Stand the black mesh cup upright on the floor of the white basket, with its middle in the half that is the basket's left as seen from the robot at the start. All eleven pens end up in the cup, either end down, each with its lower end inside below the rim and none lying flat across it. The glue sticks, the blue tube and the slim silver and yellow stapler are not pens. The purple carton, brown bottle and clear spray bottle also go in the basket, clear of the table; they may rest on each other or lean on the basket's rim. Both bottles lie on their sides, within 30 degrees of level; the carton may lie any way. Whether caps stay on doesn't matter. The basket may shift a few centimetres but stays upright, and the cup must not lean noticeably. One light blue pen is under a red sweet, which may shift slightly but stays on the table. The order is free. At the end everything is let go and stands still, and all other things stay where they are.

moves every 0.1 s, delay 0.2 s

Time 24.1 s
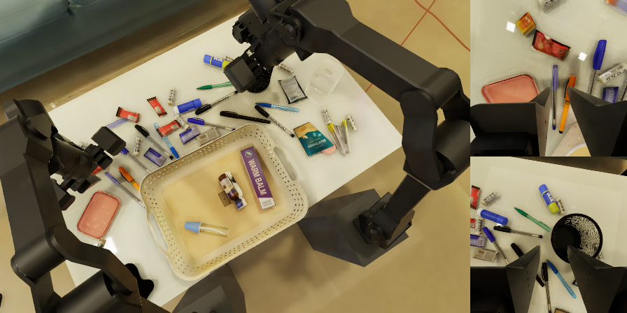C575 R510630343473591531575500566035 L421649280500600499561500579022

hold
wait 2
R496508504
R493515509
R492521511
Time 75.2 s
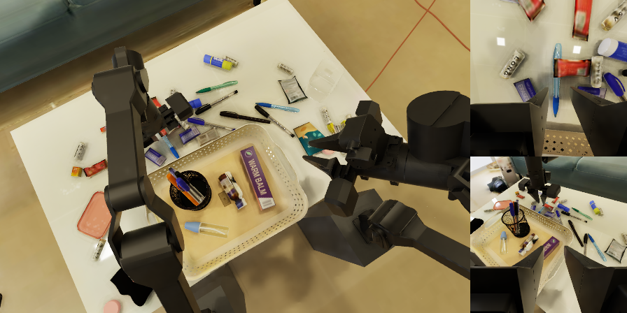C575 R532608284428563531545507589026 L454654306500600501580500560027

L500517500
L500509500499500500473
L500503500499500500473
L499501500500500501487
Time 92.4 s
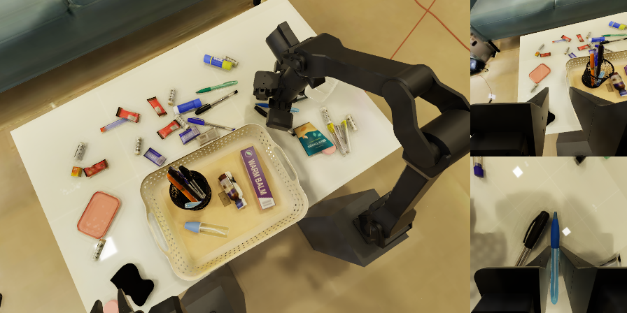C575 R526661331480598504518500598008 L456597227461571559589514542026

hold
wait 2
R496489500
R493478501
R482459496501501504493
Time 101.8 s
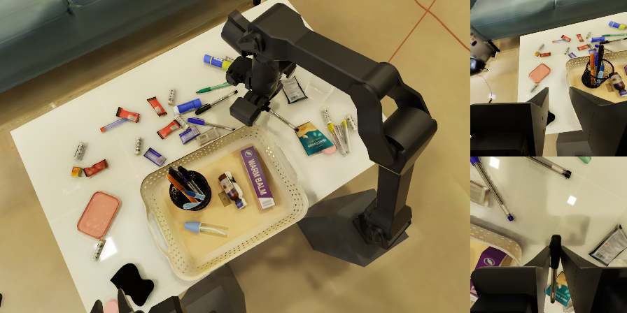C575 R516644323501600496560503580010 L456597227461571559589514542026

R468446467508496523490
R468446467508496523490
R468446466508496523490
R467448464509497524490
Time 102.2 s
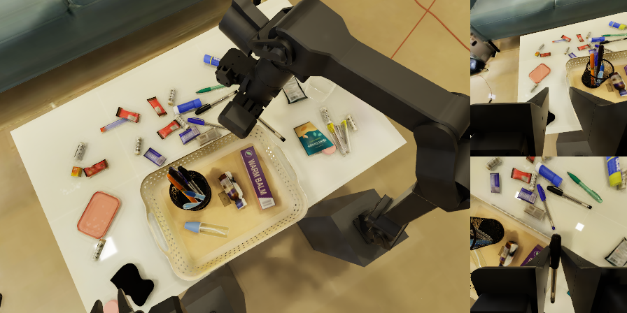C575 R504623311472596505554512584010 L456597227461571559589514542026

R466450462510497525490
R462456459511497528490
R460460457512497529490
R459471456513497530490
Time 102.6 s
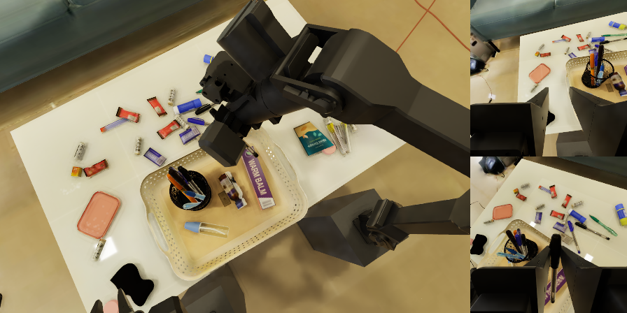C575 R490603295441579514544518588010 L456597227461571559589514542026

R459480455513497530490
R469491466510499523490
R479497477507500516490
R491498490504500508490
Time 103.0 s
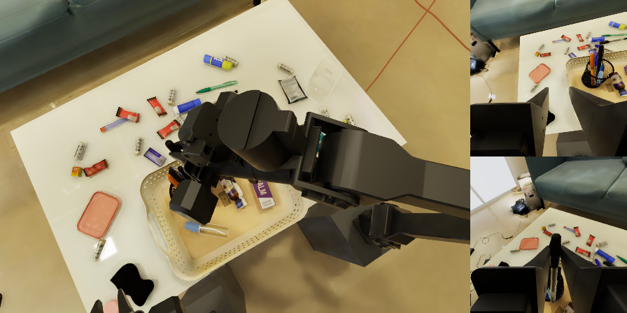C575 R474593278415548521533518593010 L456597227461571559589514542026

R497498497501500503490
R501497501
R501497499
R500497500
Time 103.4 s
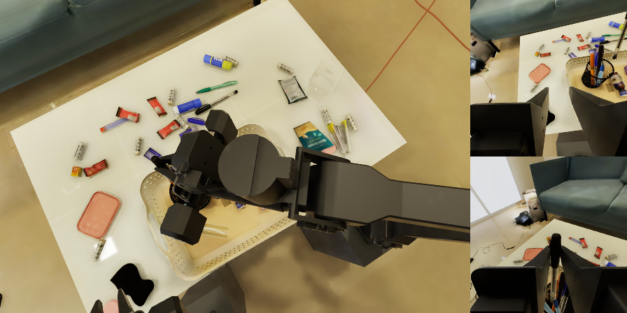C575 R470593274410538523531516594010 L456597227461571559589514542026

R500498499
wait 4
R501511499500500500509
R501521499
R501531498
R501536498
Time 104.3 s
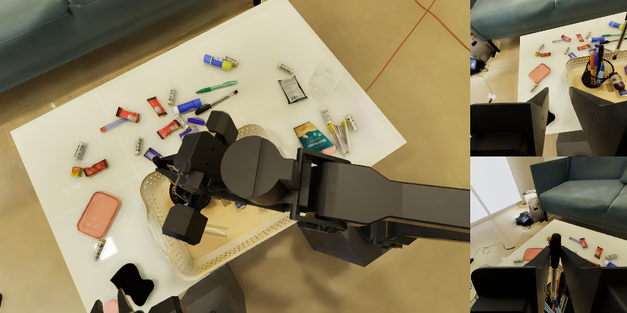C575 R470595273410537523531516594011 L456597227461571559589514542026

R502538498
R502539498500500500509
R502537498
R501537497
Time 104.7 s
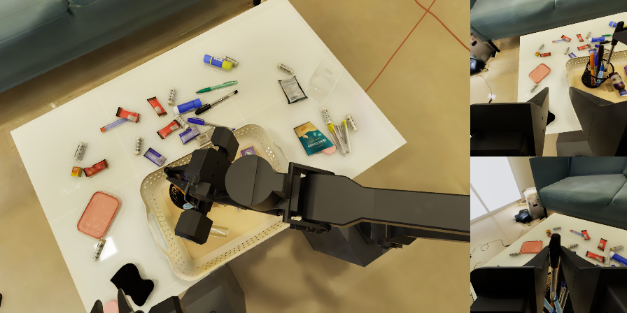C575 R471609272410537523531516594012 L456597227461571559589514542026

R501531497
R501525498
R501512499500500500515
R501504500500500500515
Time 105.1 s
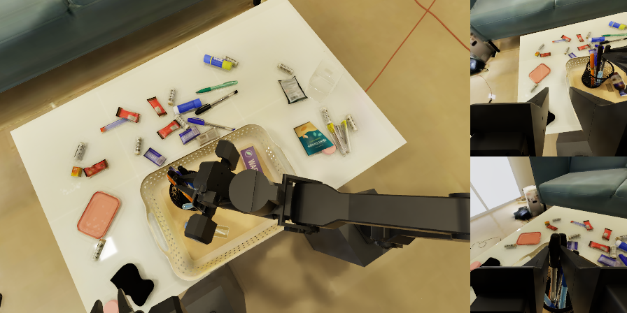C575 R471622271410537523530517594012 L456597227461571559589514542026

R500500500500501500507
hold
hold
hold
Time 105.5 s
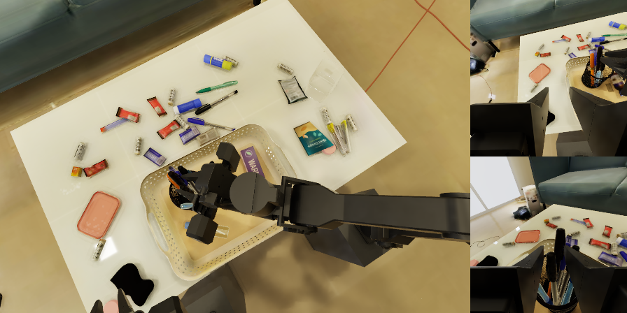C575 R472624271410537523531516594026 L456597227461571559589514542026

hold
hold
R503489499
R506478500
R509462511504498494500
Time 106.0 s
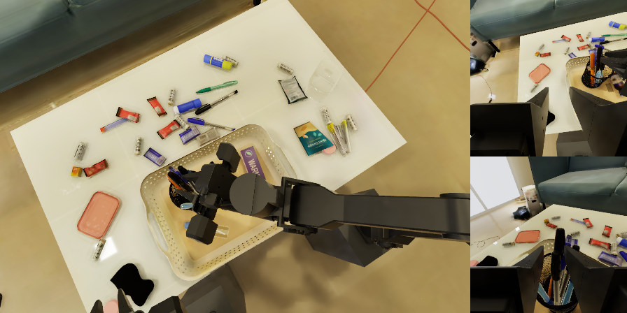C575 R472624271410537524531516594026 L456597227461571559589514542026

R512453522507497487500
R511459542511494479500
R507473555513491473500
R506491564513489470500
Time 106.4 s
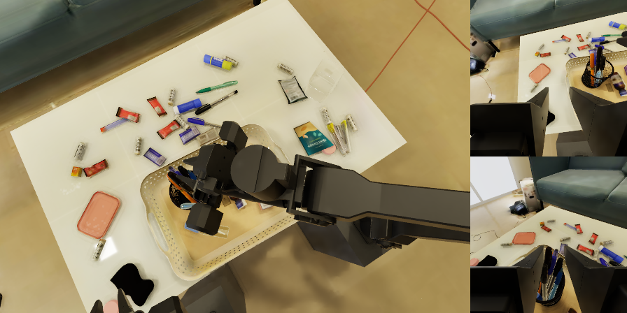C575 R475609278415546524530507595026 L456597227461571559589514542026

R506503564512488470500
R505519561510488473500
R505530558509488476500
R504540553507490480500
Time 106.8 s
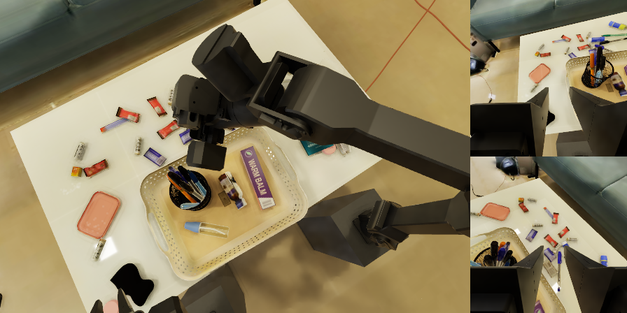C575 R478606303435572523513480597026 L456597227461571559589514542026

R503545549505491482500
R502549545504491484500
R503551543503492486500
R502550540503492487500
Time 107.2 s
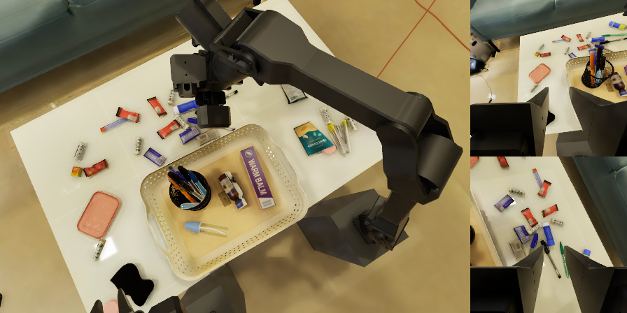C575 R479623324454586522492471596026 L456597227461571559589514542026

R502548538502492488500
R501536528502495491500
R501524519501496494500
R500510509501499497500
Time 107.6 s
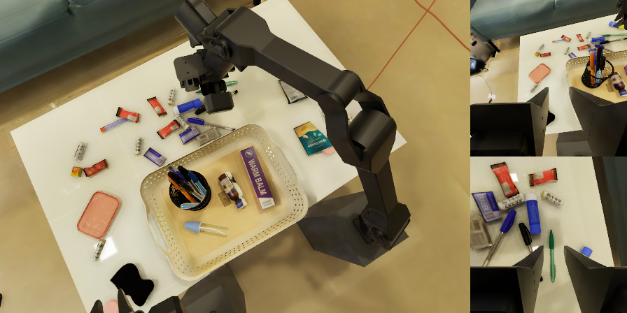C575 R480643340467592521477471593026 L456597227461571559589514542026

R501503503
hold
hold
hold
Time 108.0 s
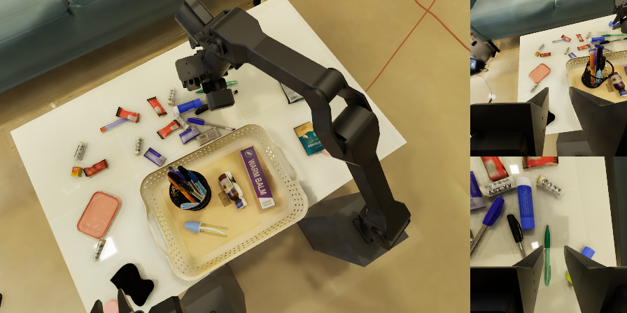C575 R480647343470593521474471592026 L456597227461571559589514542026

R498511502499500499500
R498523503498500498500
R498528503497499498500
R497525502497499498500
R498519502
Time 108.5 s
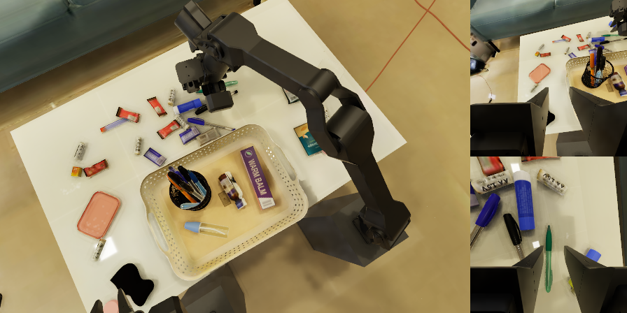C575 R479653343472594519473473593026 L456597227461571559589514542026

R497515502
R498509501500500500473
R500504501500500500473
R500501499500500500488
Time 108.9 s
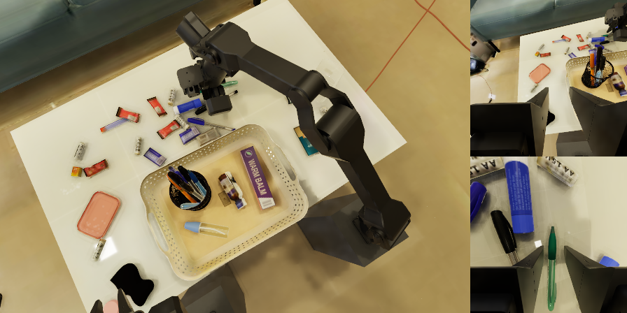C575 R479660344473595517473475593019 L456597227461571559589514542026

R500501499500500500493
R499500499500500500493
R499500500500500500493
hold
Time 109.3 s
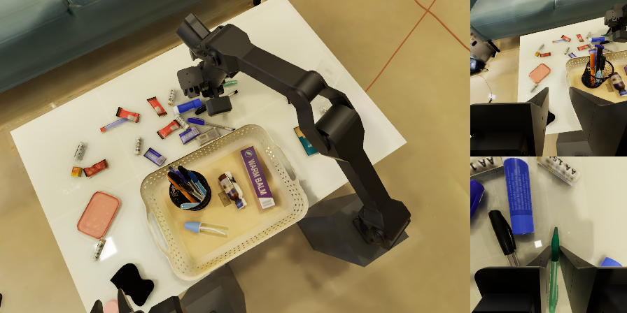C575 R479661344473595517473475593007 L456597227461571559589514542026

hold
hold
R496488498502500502493
R492476497503500504493
R488457488504502508493
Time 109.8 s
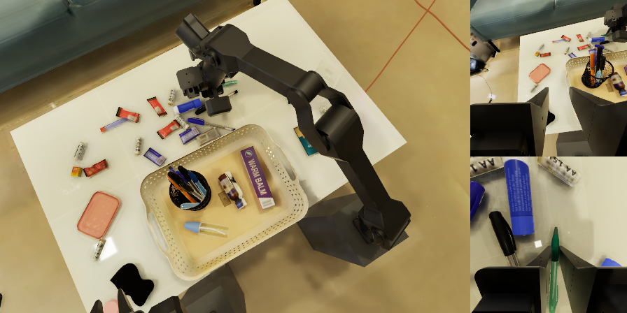C575 R478660344473595517473475593007 L456597227461571559589514542026

R487444481505504512493
R490442465503506516493
R495446456500507517493
R498449453498508518493
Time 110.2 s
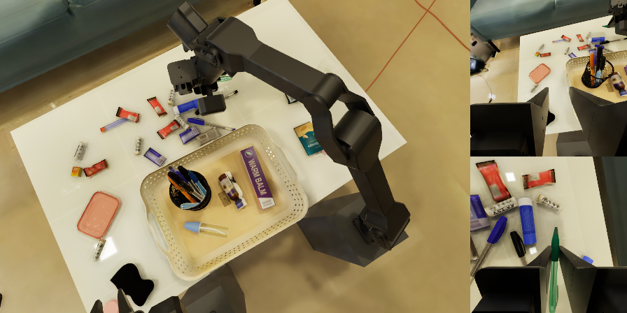C575 R474643338463590524480467592007 L456597227461571559589514542026

R498448453497507518493
R498448452497507520493
R498450450496507520493
R497453447494508524493
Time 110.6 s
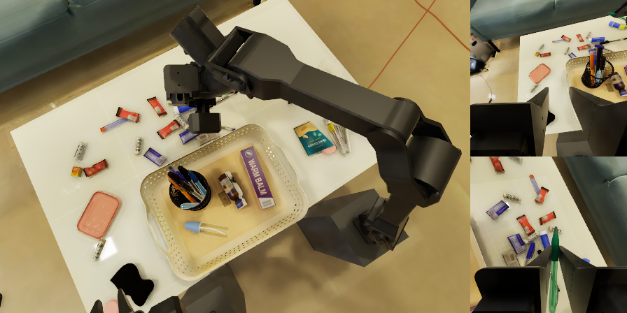C575 R473621320444578527498466594007 L456597227461571559589514542026

R498456445493509528493
R497463442490509534493
R497469440489509538493
R497482444487507539493
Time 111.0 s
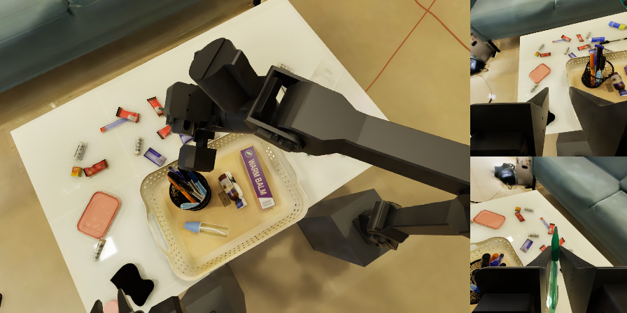C575 R472602298423557529519478596007 L456597227461571559589514542026

R498490451487505538493
R499497466489502529493
R500499476493500520493
R500500490497500510493
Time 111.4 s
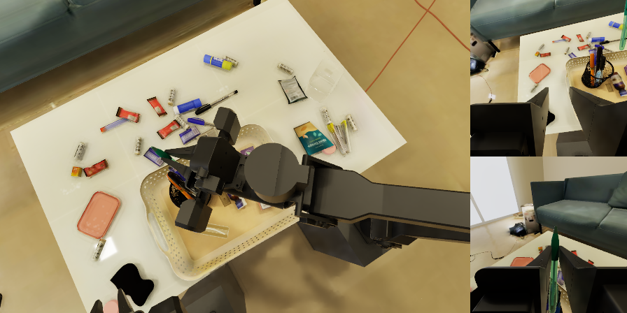C575 R471596276406518530532508594007 L456597227461571559589514542026

R500500496499500503493
hold
hold
hold
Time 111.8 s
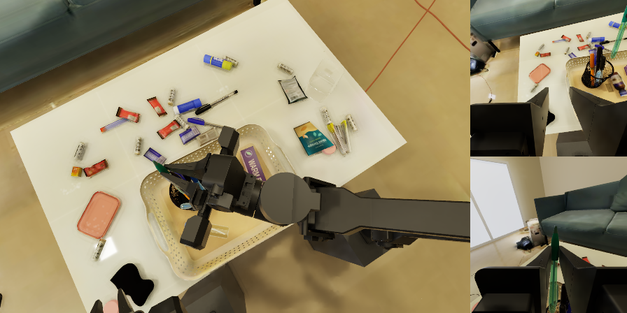C575 R471596272405507530530516594007 L456597227461571559589514542026

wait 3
R500510499500500500509
R501522498
R502533498
R503537497
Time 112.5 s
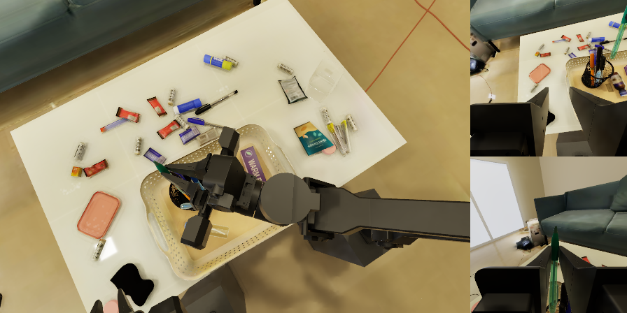C575 R471598272405506530530517594007 L456597227461571559589514542026

R503539497
R503539497
R504539497
R504539497
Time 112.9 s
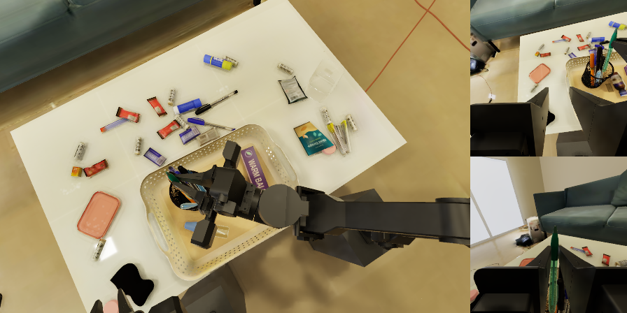C575 R472615271405507530530516594008 L456597227461571559589514542026

R503532498
R503526499
R502514499500500500519
R501504499500500500519
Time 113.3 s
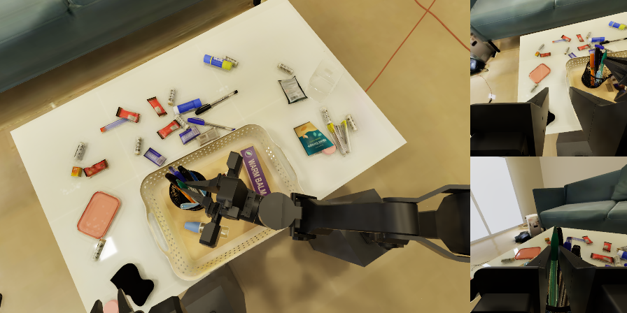C575 R474627270405507530530516594008 L456597227461571559589514542026

R500500499500500500510
R500500500
hold
hold
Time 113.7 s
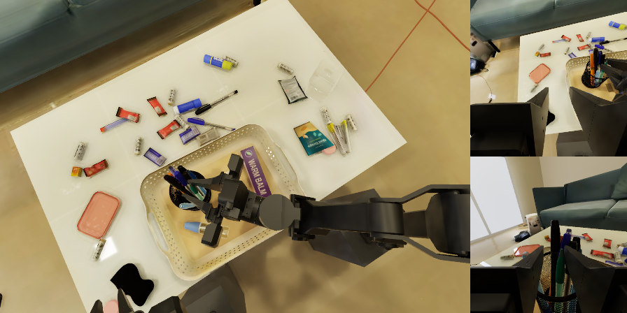C575 R474629270405507530530516594027 L456597227461571559589514542026

R502487499
R505475498
R509458503491501497500
R512446507482502495500
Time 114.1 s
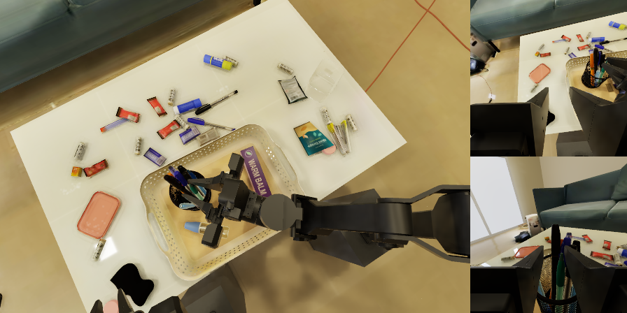C575 R474625269405506530530516594027 L456597227461571559589514542026

R511458516471505492500
R509473521465507490500
R508484525462511490500
R508489524462513489500
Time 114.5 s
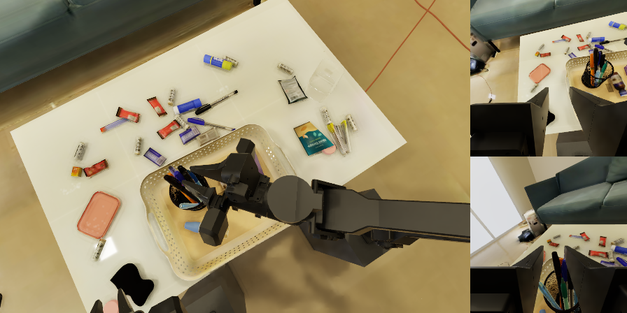C575 R478608274408523531538539584027 L456597227461571559589514542026

R507492525463516489500
R507495526464518489500
R508499529467521489500
R508501530468523488500
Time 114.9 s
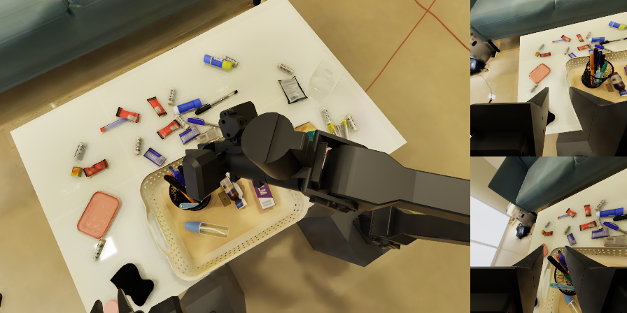C575 R482604284420552528559567545027 L456597227461571559589514542026

R509506532470526487500
R510509533472527487500
R511517537475529487500
R511524541477531487500
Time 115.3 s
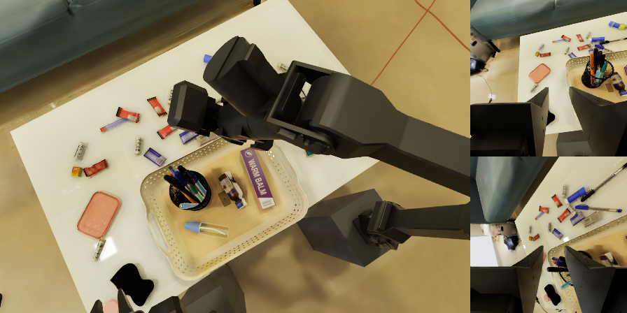C575 R485605297440576524577563492027 L456597227461571559589514542026

R511537545480531487500
R512545548483529488500
R511553546488524490500
R510555543492519492500
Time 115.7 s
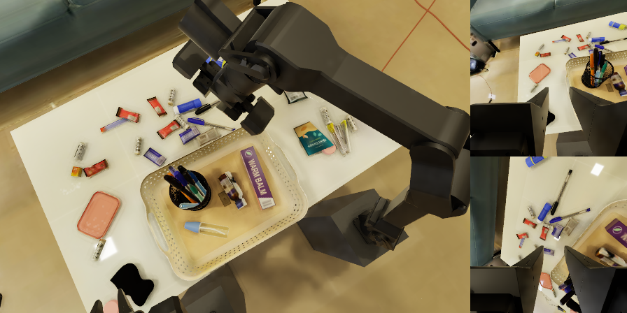C575 R490616314465592519572539443027 L456597227461571559589514542026

R509555541494516492500
R508552539495515493500
R506539530496512495500
R504528520497508496500
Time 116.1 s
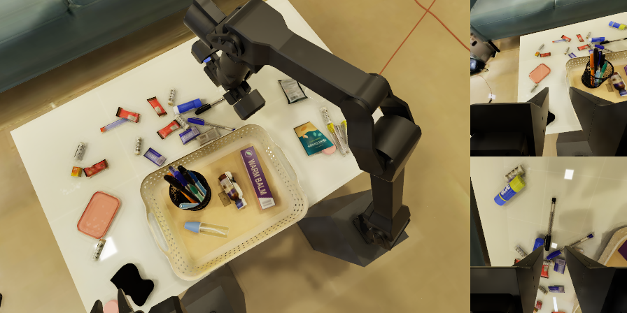C575 R494638331481597515558523422027 L456597227461571559589514542026

R502512509499504499500
R501504502
hold
hold
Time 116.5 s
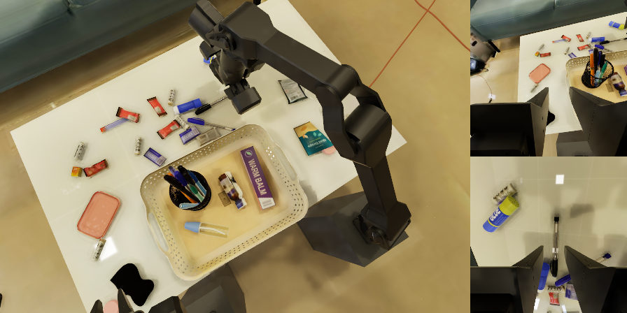C575 R495648338487598514550518416027 L456597227461571559589514542026

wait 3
R500512501499500498500
R500523502498500497500
R499528502497500497500
R499525502497500497500
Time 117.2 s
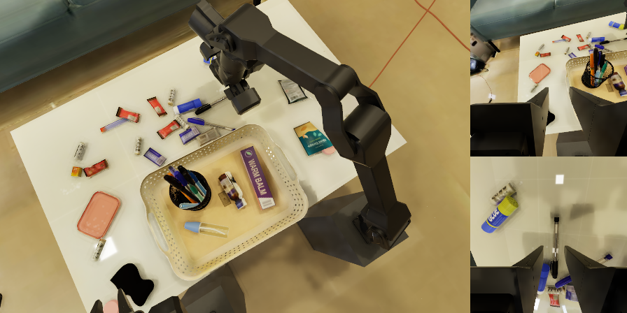C575 R495651338488598513550517415027 L456597227461571559589514542026

R500520501497500497500
R500515501497500497500
R500509500497500498473
R500503500499499499473
